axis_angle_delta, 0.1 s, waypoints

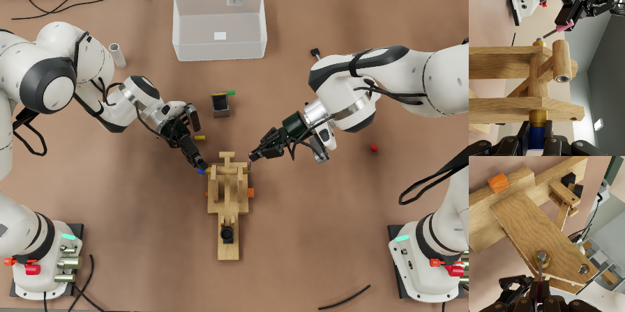R 209 -57 193, -35 80 -48, -81 0 59, 9. L 189 85 156, -80 -60 5, 5 2 100, 20. Camera -239 -15 1154, 42 1 -91, 0 -100 -1

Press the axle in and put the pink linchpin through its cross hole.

right position: 0.2 0.0 0.6; rotation: 0.88 0.46 -0.09 0.9; gripper: 0.0
left position: 0.1 0.0 0.2; rotation: -0.36 -0.90 -0.23 0.3; gripper: 0.0
